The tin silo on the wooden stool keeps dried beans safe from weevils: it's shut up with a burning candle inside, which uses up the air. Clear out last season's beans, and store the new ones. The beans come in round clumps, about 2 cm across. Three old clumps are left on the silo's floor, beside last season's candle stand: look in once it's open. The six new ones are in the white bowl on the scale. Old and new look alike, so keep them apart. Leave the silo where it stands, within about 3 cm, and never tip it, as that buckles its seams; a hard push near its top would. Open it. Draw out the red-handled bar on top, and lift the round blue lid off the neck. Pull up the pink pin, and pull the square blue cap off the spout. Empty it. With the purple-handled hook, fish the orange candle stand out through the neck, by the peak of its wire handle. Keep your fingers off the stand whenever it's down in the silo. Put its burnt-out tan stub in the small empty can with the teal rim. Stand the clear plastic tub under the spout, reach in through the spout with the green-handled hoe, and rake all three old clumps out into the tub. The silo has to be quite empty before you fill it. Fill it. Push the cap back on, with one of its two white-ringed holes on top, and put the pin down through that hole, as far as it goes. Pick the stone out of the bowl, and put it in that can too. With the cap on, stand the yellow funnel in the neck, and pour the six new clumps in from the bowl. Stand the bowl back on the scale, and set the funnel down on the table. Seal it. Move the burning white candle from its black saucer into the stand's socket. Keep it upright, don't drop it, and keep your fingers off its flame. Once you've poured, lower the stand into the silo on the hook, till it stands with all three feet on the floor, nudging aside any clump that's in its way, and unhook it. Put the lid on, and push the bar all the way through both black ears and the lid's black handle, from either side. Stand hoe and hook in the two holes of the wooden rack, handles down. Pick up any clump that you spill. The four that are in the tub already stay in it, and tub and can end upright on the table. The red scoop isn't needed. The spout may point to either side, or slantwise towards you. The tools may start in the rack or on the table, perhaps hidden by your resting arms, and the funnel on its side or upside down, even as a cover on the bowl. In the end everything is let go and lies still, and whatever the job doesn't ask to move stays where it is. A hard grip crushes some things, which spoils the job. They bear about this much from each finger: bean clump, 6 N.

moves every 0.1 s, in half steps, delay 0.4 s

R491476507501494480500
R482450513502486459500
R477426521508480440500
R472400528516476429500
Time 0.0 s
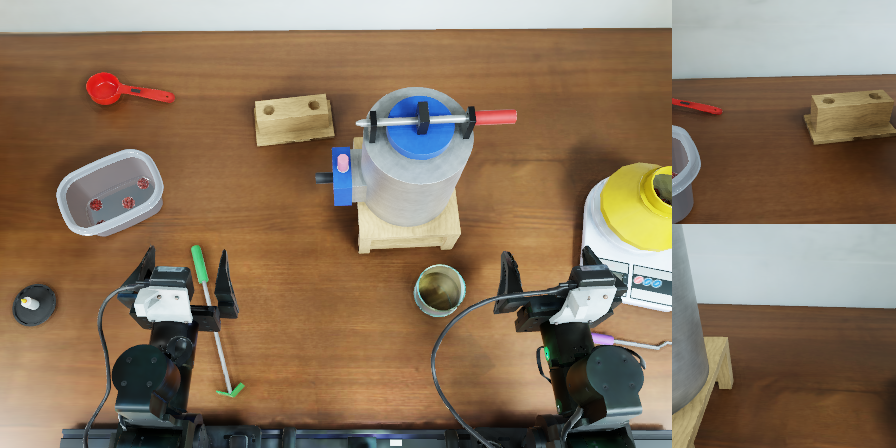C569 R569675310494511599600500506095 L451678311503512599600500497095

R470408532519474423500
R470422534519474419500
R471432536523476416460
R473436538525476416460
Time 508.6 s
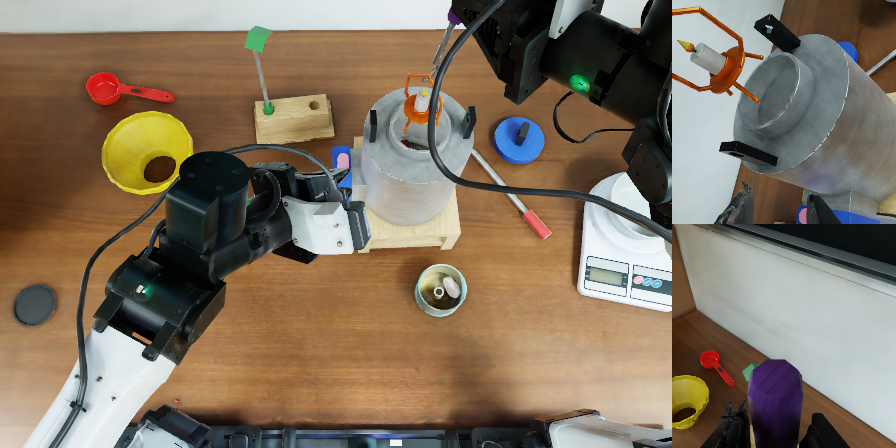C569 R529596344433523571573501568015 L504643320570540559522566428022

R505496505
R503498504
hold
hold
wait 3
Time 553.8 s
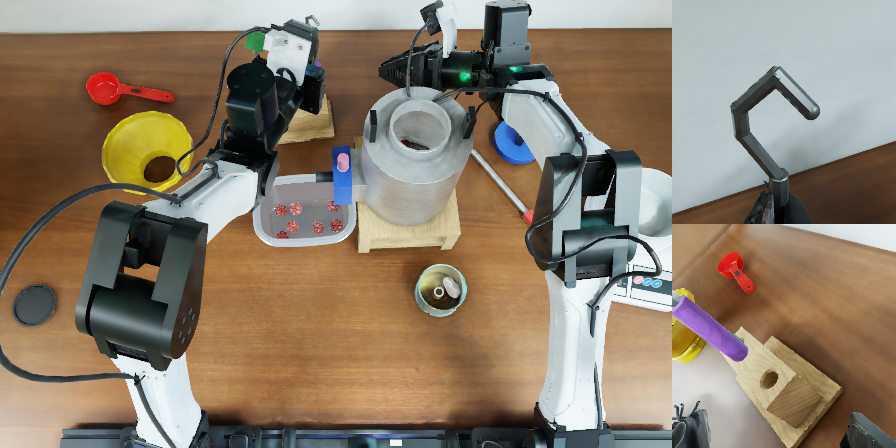C569 R519688391410532529543556571041 L493670389538514591592500461006

L500504500
hold
L500512498500500498495
L498516498
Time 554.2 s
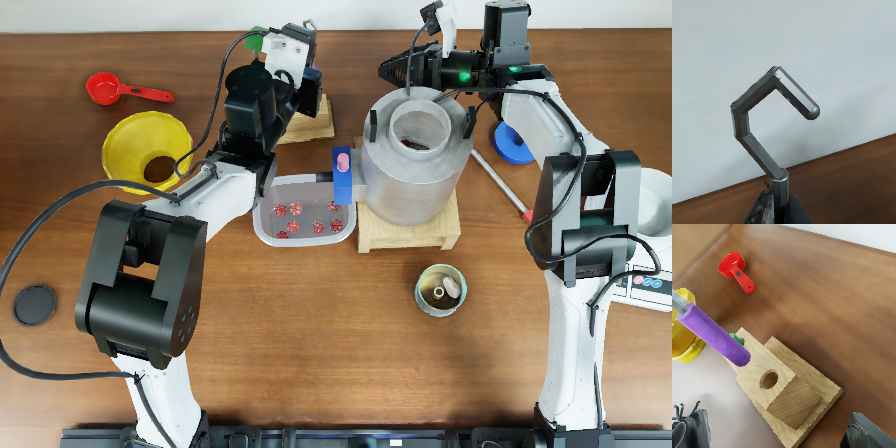C569 R519688391410531529542556572041 L492672389538516591592500461006

L498522498502500498495
L496520499
L496518499504500497495
L495516497
L498514498
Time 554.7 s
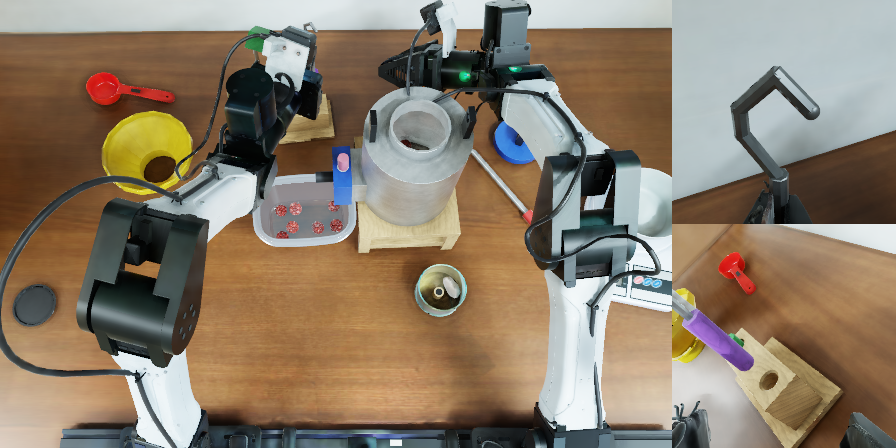C569 R519688391410531529542556572041 L492674389538515591592500461006

L498508498
hold
hold
hold
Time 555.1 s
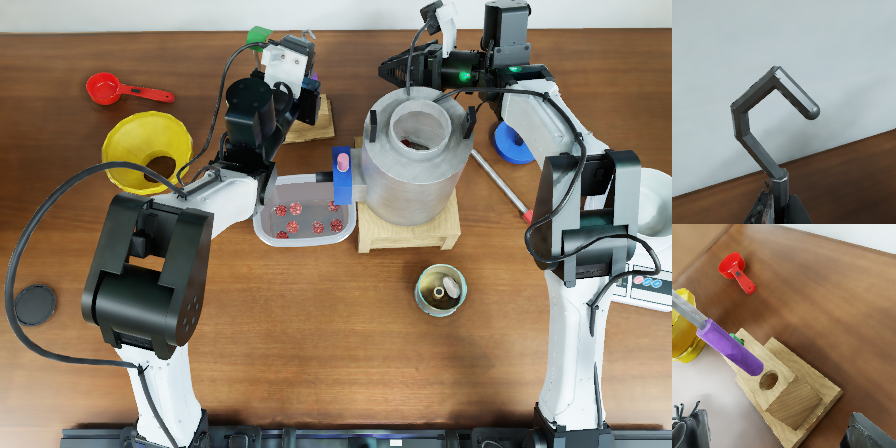C569 R519688391410531529542556572041 L492677388538514591592500461006

hold
hold
hold
hold
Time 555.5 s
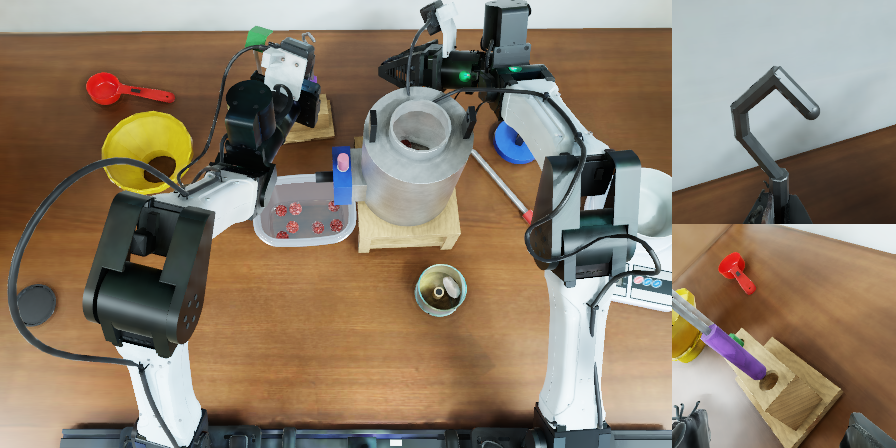C569 R519688391410531529542556572041 L492677388538514591592500461006

L500506500
L500510500
L500516502496500501495
L502522502
L502520502
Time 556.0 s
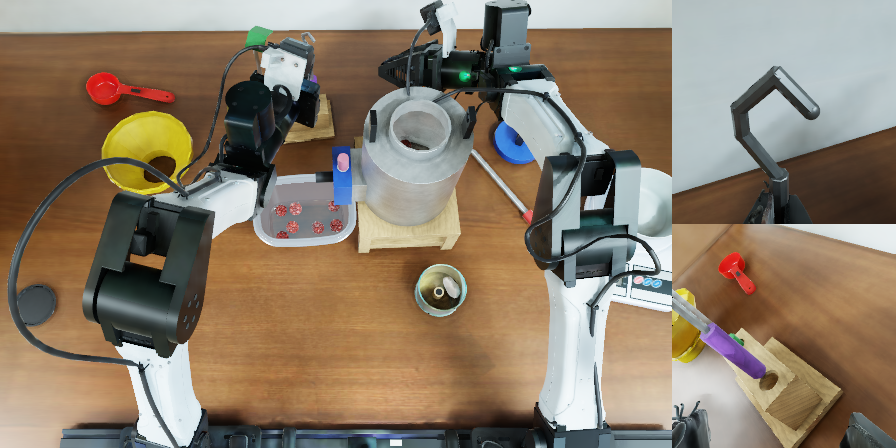C569 R519688391410531529542556572041 L491677388538513591592500461006

L502520502494500501495
L502518500
L502516500
L502518500494500501495
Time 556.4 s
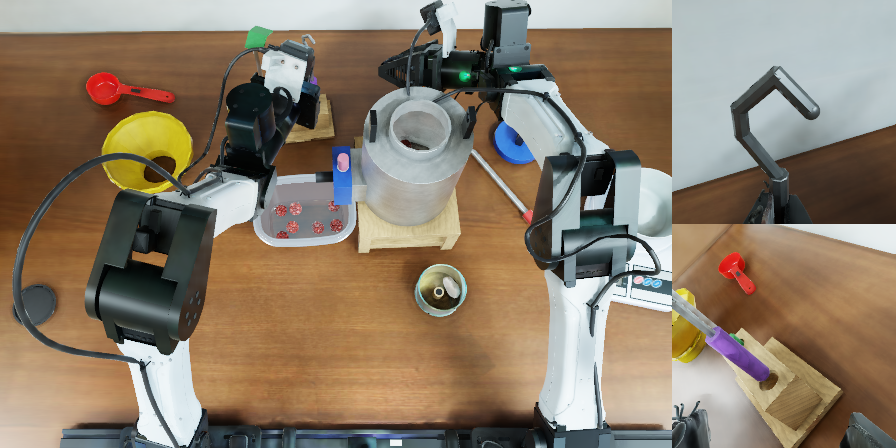C569 R519688391410531529542556572041 L491680388538514591592500461006

L502522500
L502522500
L500526500
L500530500
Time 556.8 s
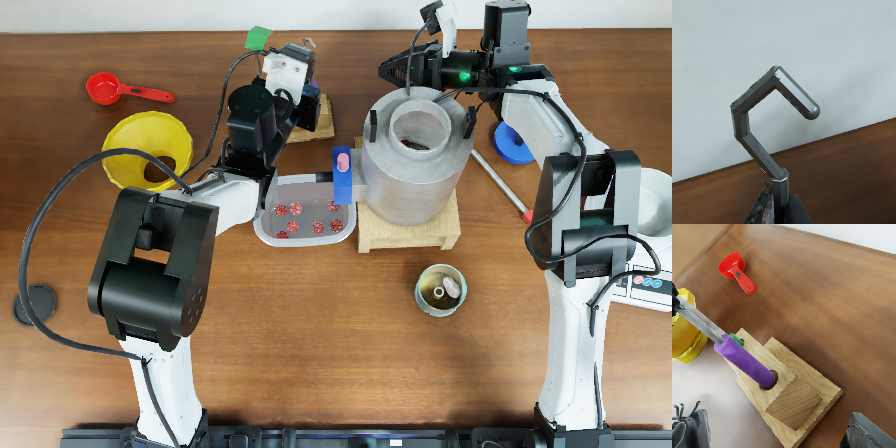C569 R519688391410531529542556572041 L492682388538515591592500461006

L500530500
L500526498
L500526498
L500526498
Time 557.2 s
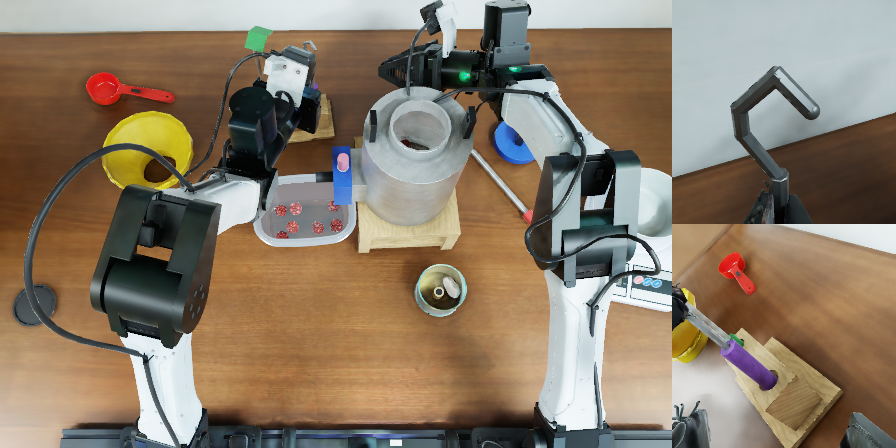C569 R519688391410531529542556572041 L492684388539516591592500461006

L500526498
L500526498
L500528498
L500528498
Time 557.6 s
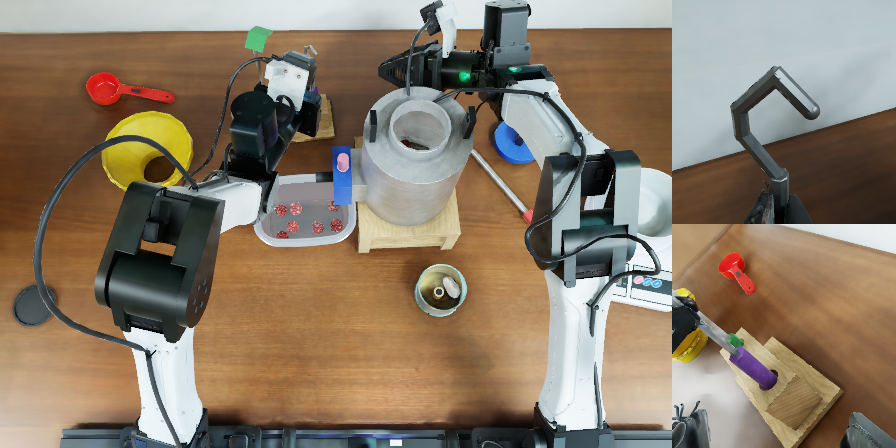C569 R519688391410531529542556572041 L492686388539516591592500461006

L500528498
L500528498
L500526498
L498522498
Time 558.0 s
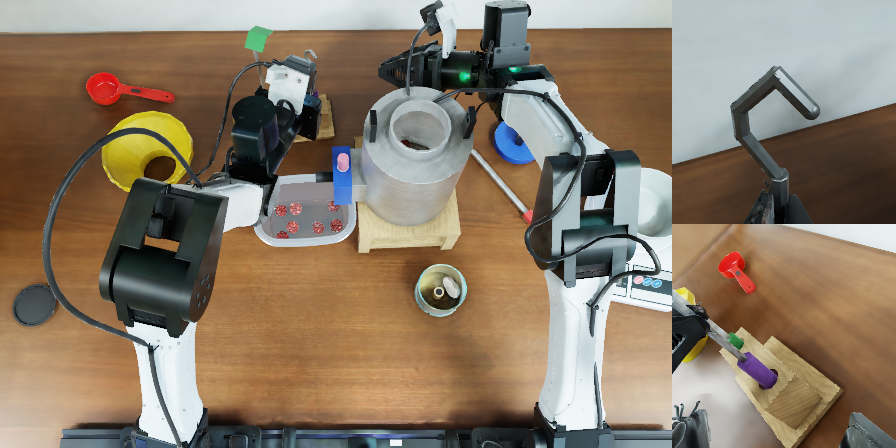C569 R519688391410531529542556572041 L492689388539516591592500461006

L499516496
L499514496
L500514498
L498514498
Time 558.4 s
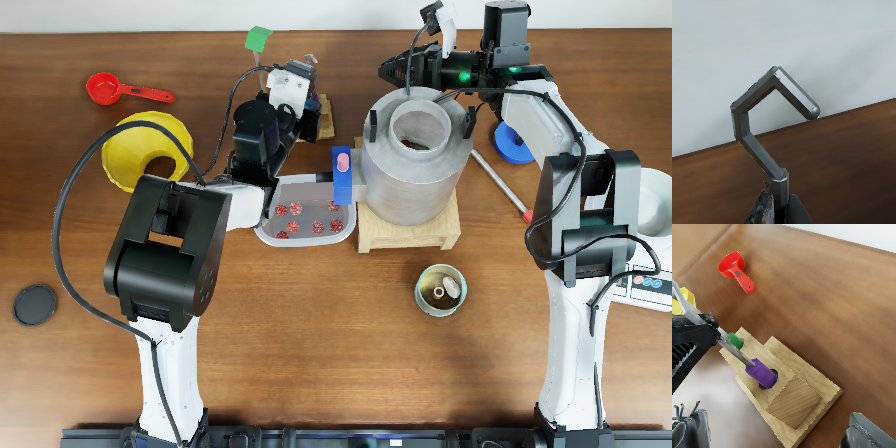C569 R519688391410531529542556572041 L492691388539516591592500461006

L498514498
L500514498
L500514498
L498514498
L500514498
L500514498
L500514498
L498514498
L500514498
L500514498
L498512498
L498514498
L500512498
L500512498
L498512498
L498512498
L500512498
L500512498
L498512498
L500512498
R513466504495506493500 L498512498496500501540
R525432507492514485500 L498512498496500501540
R561416504500530474500 L500512498496500501535
R595400503517544461500 L500510498496500501511
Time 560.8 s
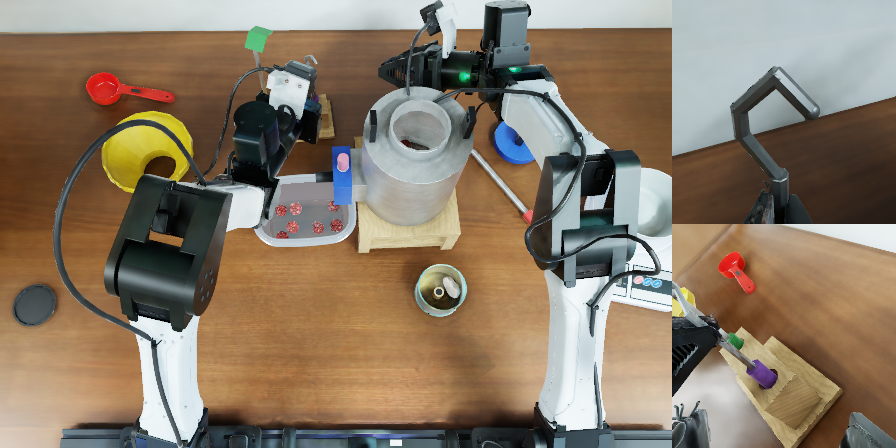C569 R519688391410531529542556572041 L492691388539516591592500461006

R625442484516556455500 L500508498496500501506
R642506474507562453500 L500508500
R638568464498564456500 L500508500
R632598459492566459500 L500508500
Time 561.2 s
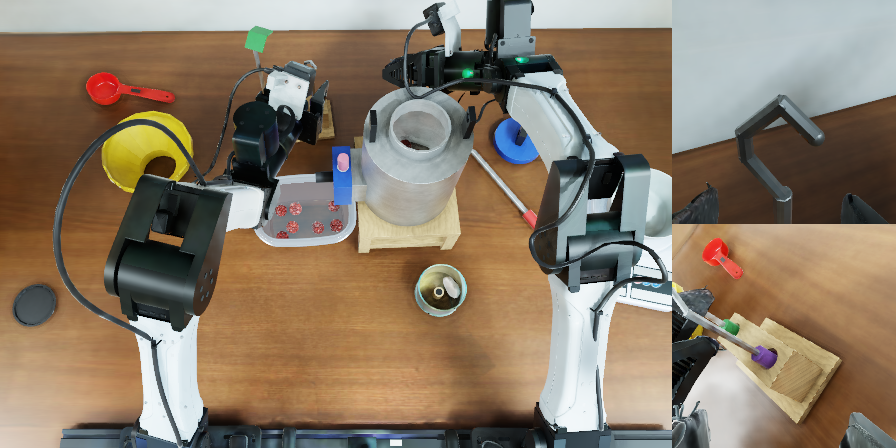C569 R524682388417543535555557561041 L491691388539516591592500461054

R627596452492568461500 L500506500
R626582450495568462500 L500506500
R626572450495572462500 L490498475
R628574450495576462500 L479488450
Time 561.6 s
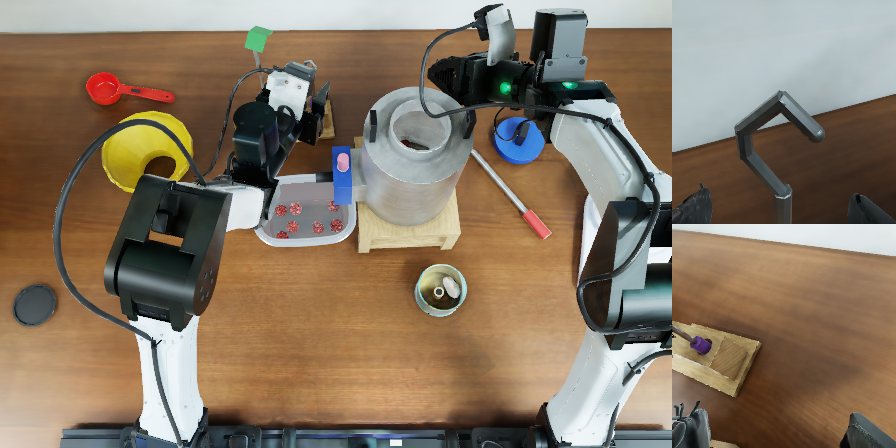C569 R544684381442557559582539543041 L491691388539516591592500461055

R623572458495578462500 L473470437
R618570463495582462500 L474428441512500496500
R597554484497574464500 L485420468516500496500
R577542501499568466500 L496442486512500498500
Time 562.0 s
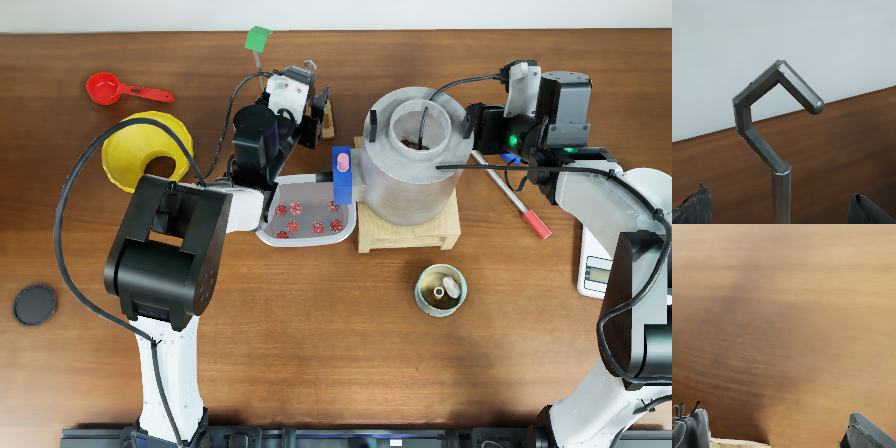C569 R560697371475565572597523513041 L490698384538523590592498461055

R549534505499546476500 L502462498508500499500
R535536501494530485500 L502466498506500499500
R523518505497518492500 L502466500506500499500
R511514509499510494500 L502464500506500499500
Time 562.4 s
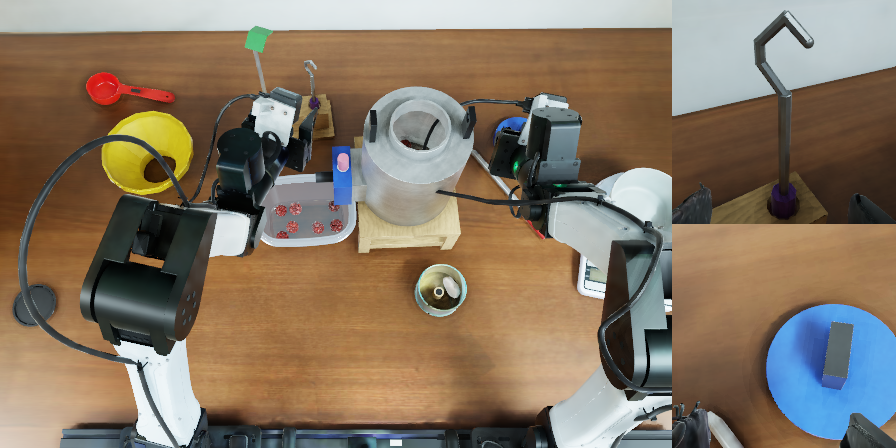C569 R574704367509566574598508481041 L486693377538520590592499462055

R505514509497506496500 L502464500508500499500
R501516510 L502464500508500499500
R501516510 L502464500506500499500
R499516510 L502464500508500499500
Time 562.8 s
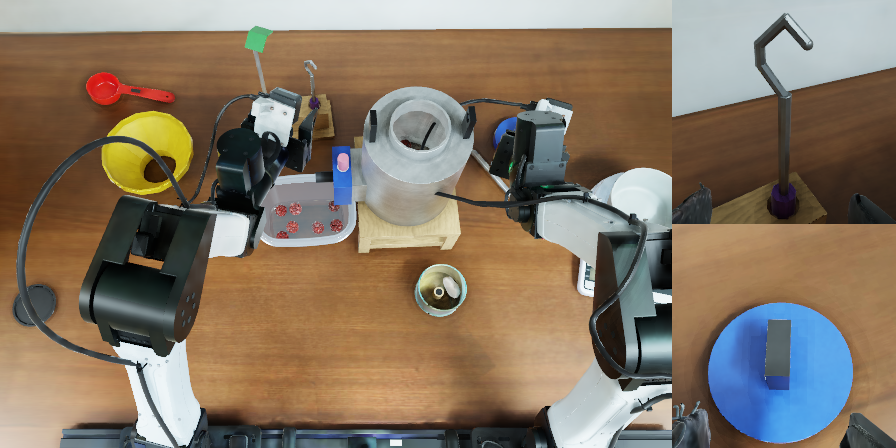C569 R579706367525565572594500467041 L486693377538520590592499462055

R499516510 L502464500508500499500
R499516510 L502464500508500499500
R499516510 L502464500508502499500
R499516510 L502464500508500499500
R499512508 L502464500508500499500
R499504506 L502464500508500499500
R501500504 L500464500508500499500
